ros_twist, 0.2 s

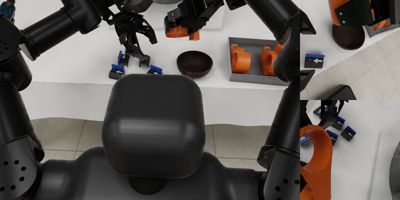R 578 -61 167, 38 43 -82, 37 -88 -29, 75. L 542 28 114, -7 -62 -79, -89 39 -23, 69. Camera -216 -22 685, 68 5 -74, 5 -100 -2

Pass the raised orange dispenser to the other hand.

right_twist: {linear: {x: -0.005, y: 0.041, z: -0.009}, angular: {x: 0.12, y: -0.05, z: -0.15}}
right_gripper: {position: 0.034}
left_twist: {linear: {x: 0.010, y: 0.005, z: 0.108}, angular: {x: -0.34, y: -0.59, z: 0.33}}
left_gripper: {position: 0.069}
